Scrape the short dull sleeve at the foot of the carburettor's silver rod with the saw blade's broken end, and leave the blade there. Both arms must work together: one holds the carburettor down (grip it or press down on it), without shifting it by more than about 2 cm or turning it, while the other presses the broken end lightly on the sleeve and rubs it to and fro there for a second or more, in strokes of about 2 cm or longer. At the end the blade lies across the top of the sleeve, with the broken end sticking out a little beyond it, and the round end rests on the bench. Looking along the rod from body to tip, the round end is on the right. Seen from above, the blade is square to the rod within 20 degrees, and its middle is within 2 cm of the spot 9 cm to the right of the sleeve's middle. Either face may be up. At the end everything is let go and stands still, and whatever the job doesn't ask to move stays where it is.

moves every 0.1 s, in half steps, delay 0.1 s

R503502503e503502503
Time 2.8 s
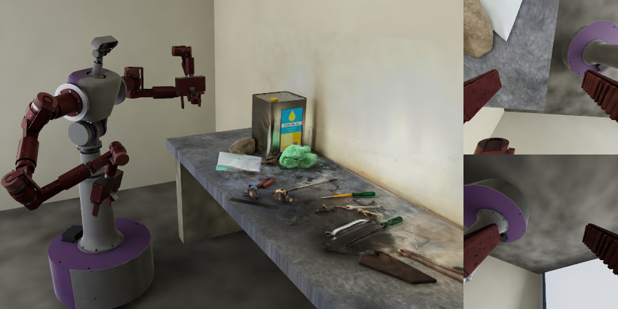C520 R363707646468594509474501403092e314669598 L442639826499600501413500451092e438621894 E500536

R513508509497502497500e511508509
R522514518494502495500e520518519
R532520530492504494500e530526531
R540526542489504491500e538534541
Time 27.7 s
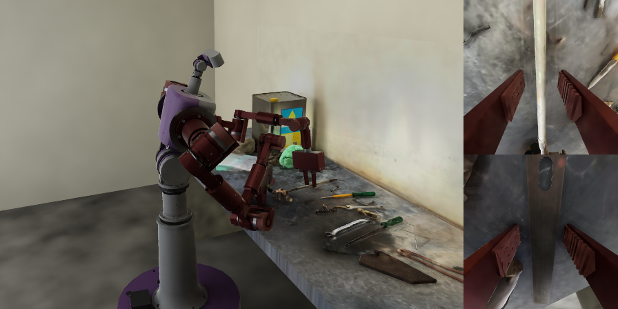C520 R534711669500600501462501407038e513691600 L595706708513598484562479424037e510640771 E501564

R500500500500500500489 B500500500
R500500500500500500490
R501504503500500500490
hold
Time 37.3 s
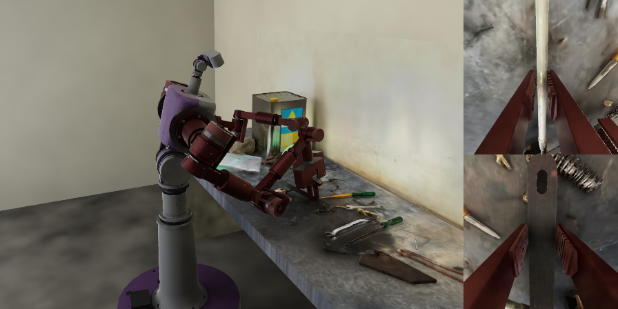C520 R592704669520598496429512430029e528676611 L594706709514598483562478425011e509641773 E501564

R495500503500498500490
R496500501
R496500501500498500490
R496500501
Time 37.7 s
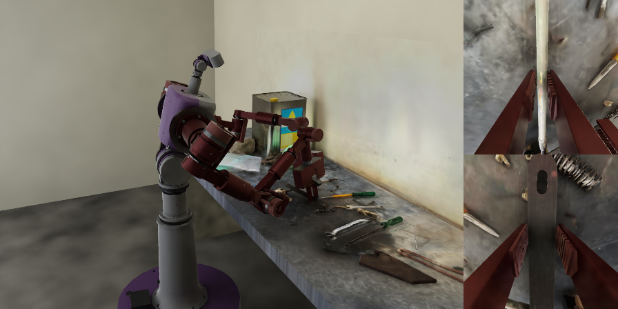C520 R591704669521598496430512430029e527676611 L594706709514598483562478425011e509641773 E501564

R496500501500498500490
hold
hold
hold
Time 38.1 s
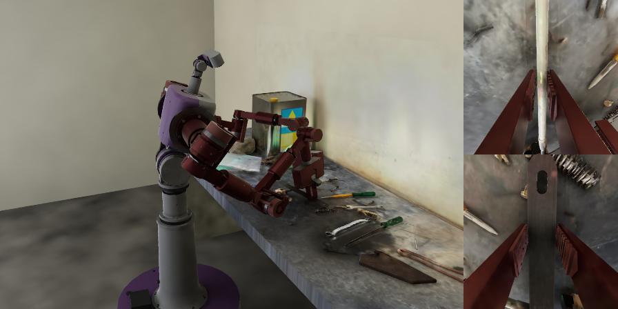C520 R590704669521598497431512429029e527677611 L594706709514598483562478425011e509641773 E501564

hold
R500502500
R499504502
R499504502
R498504499
R500504500
R500506500
R500506500
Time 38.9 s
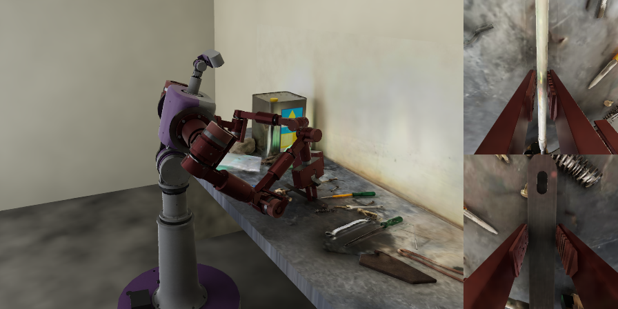C520 R590704670521598497431513429029e526677611 L594706709514598483562478425011e509641773 E501564

R499504502
R499504502
R500504500
hold
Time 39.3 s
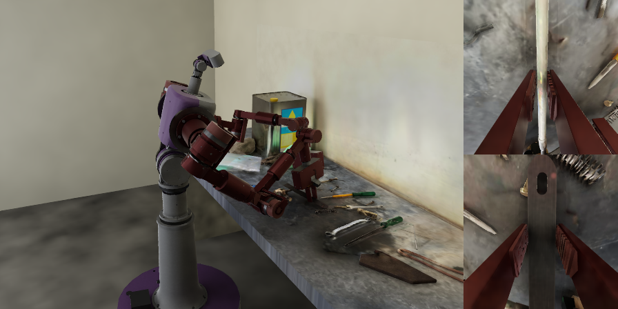C520 R590705670521598497431513429029e526677611 L594706709514598483562478425011e509641773 E501564

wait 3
R498502499
R496504499
R496504499
hold
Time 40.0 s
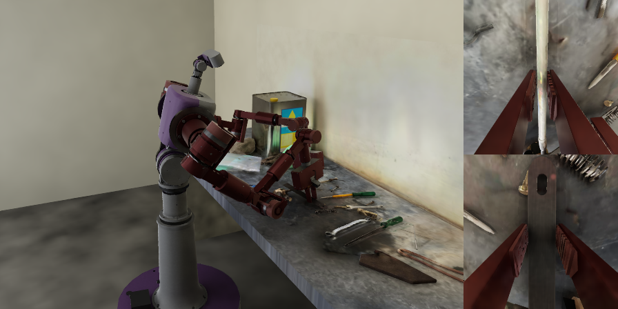C520 R590706670521598497431513429029e525678611 L594706709514598483562478425011e509641773 E501564

R498502499
R498504499
R501506498
R500502500
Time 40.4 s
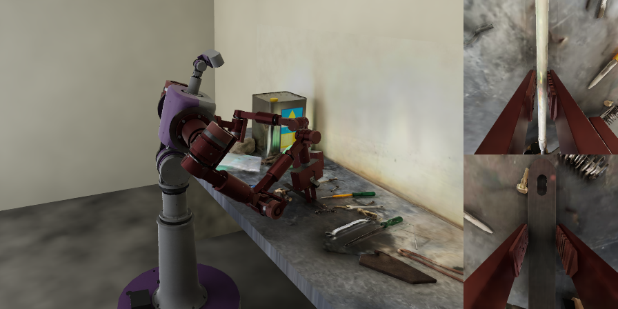C520 R589707670521598498431513429029e525678610 L594706709514598483562478425011e509641773 E501564

hold
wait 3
R502502494
R505502491
R504500495
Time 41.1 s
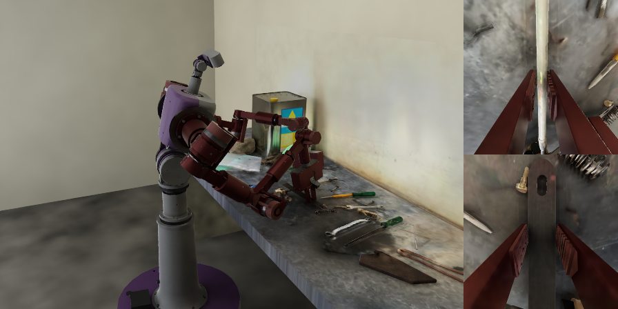C520 R589707670521598498431513429029e525678610 L594706709514598483562478425011e509641773 E501564

hold
R501500498499502502518 L500500500500500500523
R501500498499502502518 L500500500500500500523
R500500500500502500506 L500500500498498499508
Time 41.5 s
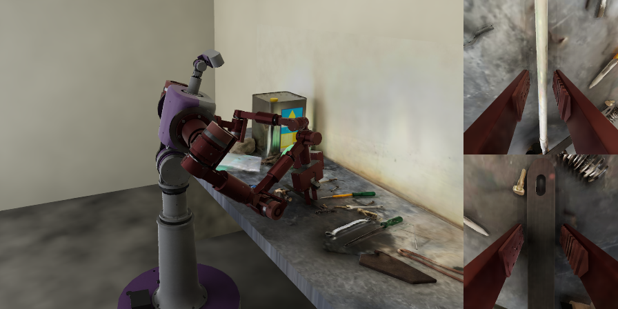C520 R589707669520598497431512428043e525679610 L594706709514598483561478424029e509641773 E501564

hold
hold
hold
R500488500 L497488501
R501476498 L497478503
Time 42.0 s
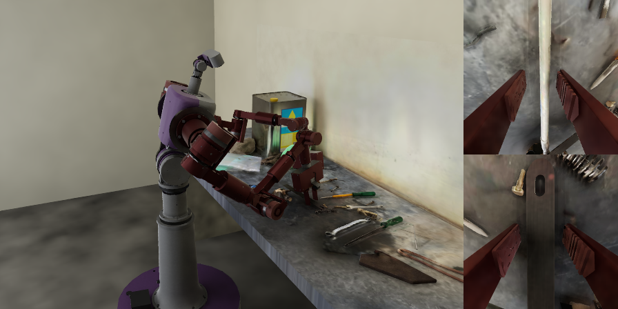C520 R589707668520598496431511429046e526678610 L593706709514598483562478424033e509641773 E501564

R503472499 L498476506
R502478501 L499480504
R506480496 L497480503
R510480489 L497476503
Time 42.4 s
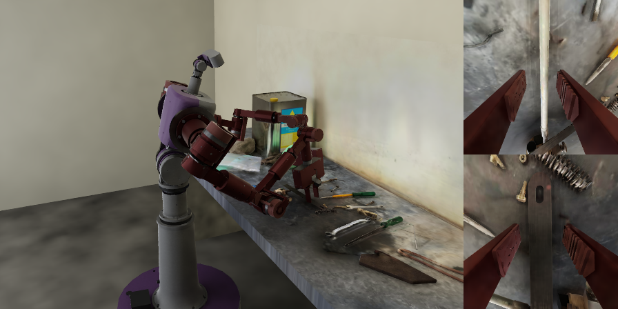C520 R590703668520598496430511429046e528677610 L593702710514598483562478424033e509639774 E501564

R513478487 L496474505
R512478489 L496474505
R512478489 L498474506
R509486492 L499482502
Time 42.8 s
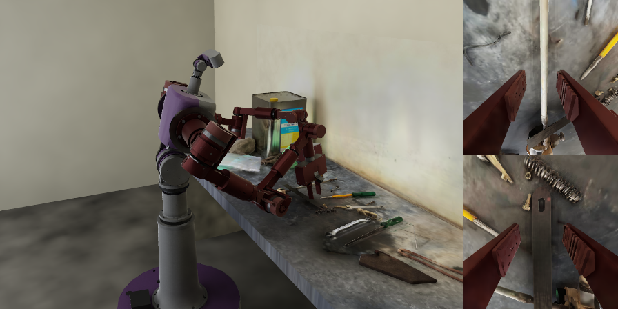C520 R592698666520598496430511429046e530675610 L592697711514598483562478424033e509637776 E501564

R510488491 L497484501
R513484487 L496478505
R516482484 L496474505
R516482484 L496474505
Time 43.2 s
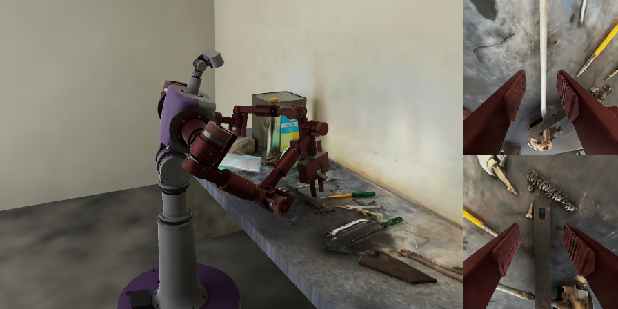C520 R595695663520598496430511429046e532674610 L591692711514598483562478424033e509636777 E501564

R509490492 L499486502
R503498499
hold
hold
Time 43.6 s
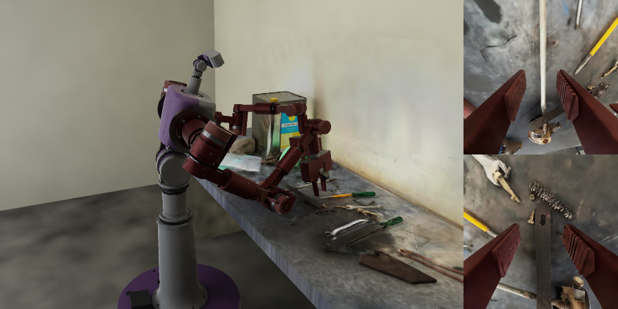C520 R597693661520598496430511429046e534673609 L591690712514598483562478424033e509634777 E501564

hold
hold
hold
hold
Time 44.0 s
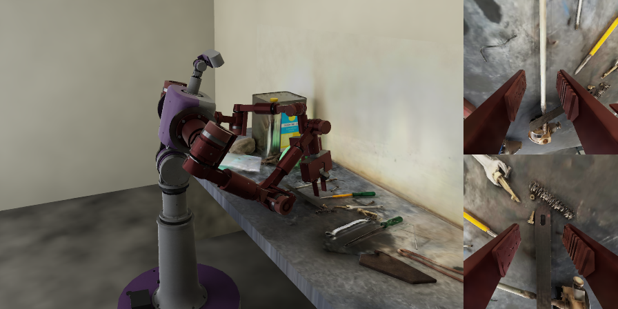C520 R597693661520598496430511429046e534673609 L591690712514598483562478424033e509634777 E501564

hold
hold
hold
hold
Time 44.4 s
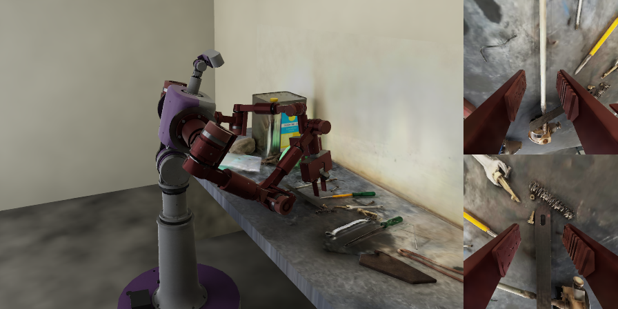C520 R597693661520598496430511429046e534673609 L591690712514598483562478424033e509634777 E501564

hold
hold
hold
hold
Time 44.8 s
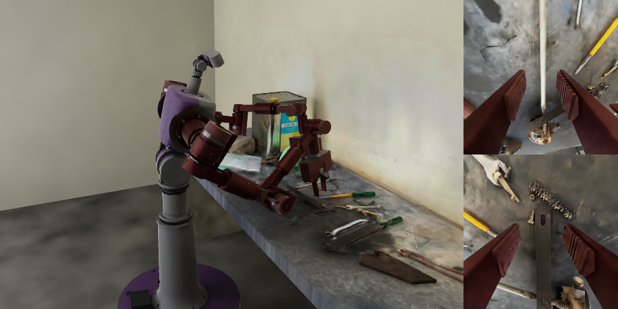C520 R597693661520598496430511429046e534673609 L591690712514598483562478424033e509634777 E501564

done
